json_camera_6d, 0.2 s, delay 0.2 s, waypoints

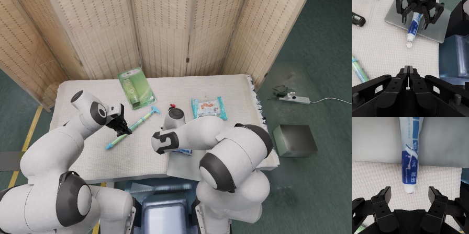R -52 150 1175, -16 51 85, -10 85 -53, 64. L -247 76 1062, 47 49 74, 14 78 -61, 1. Camera 1198, 2 -50 -86
{"right": {"position": [-0.052, 0.150, 1.175], "rotation": [0.981, 0.169, 0.090, -0.098, 0.845, -0.525], "gripper": 0.064}, "left": {"position": [-0.247, 0.076, 1.062], "rotation": [0.872, -0.391, -0.294, 0.144, 0.779, -0.610], "gripper": 0.001}}

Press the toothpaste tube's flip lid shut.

{"right": {"position": [-0.028, 0.154, 1.167], "rotation": [0.992, 0.130, -0.011, -0.118, 0.859, -0.498], "gripper": 0.064}, "left": {"position": [-0.248, 0.075, 1.063], "rotation": [0.874, -0.389, -0.292, 0.143, 0.780, -0.609], "gripper": 0.000}}
